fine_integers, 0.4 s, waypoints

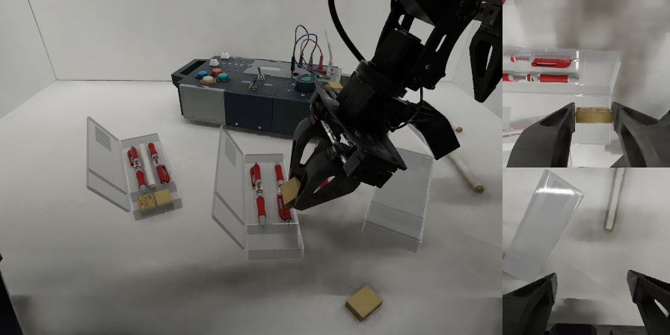R 248 -311 168, -1 0 -100, 4 -100 0, 68. L 162 -47 92, -1 42 -91, -100 -5 -1, 32. Camera -104 13 312, 81 0 -59, -1 -100 0
24828,-31147,16801,-31383,-620,145,6840,16170,-4708,9214,-20299,19263,4395,3220

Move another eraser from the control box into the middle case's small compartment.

24808,-31192,16764,-31387,-637,155,6840,15223,-4451,6089,-19864,19098,4957,0
